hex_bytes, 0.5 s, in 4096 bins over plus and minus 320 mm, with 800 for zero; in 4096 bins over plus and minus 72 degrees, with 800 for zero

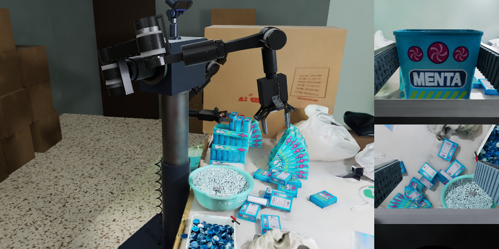R 333 420 1096, 20 98 7, -96 21 -20, 82. L 271 587 1718, 92 -2 -38, -38 -1 -92, 79. Base. Camera 884, 0 34 94, 100 0 0

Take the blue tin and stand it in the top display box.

8008008008008008000017767FF7FD7FF8037FD8C9800800800
